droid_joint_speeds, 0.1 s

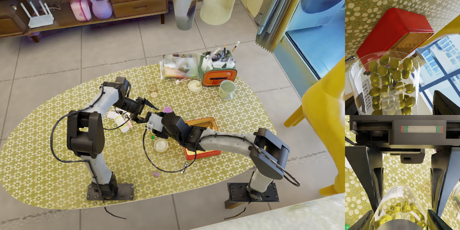R joints 63 99 63 8 16 -26, 273 114 178, 64 62 -46, 76 -41 51, 47. L joints -7 105 77 -64 58 -51, 306 128 154, -12 -84 -54, 74 -44 51, 62. Camera -154 30 977, 49 1 -87, 0 -100 -1

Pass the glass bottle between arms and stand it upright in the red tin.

[0.00, 0.00, 0.01, -0.01, 0.00, 0.00, 0.60, 0.00, -0.01, 0.02, 0.01, 0.02, 0.00, 0.35]
